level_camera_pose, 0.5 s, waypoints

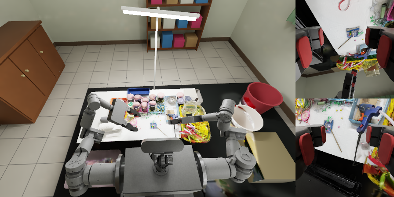R 227 1021 550, -44 82 36, 89 36 28, 106. L -105 1038 553, 57 82 4, 17 -17 97, 106. Camera 1184, -1 79 62, 100 1 0
R557755388456582536589536528106 L474760388557582504517483597106

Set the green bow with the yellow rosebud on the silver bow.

done
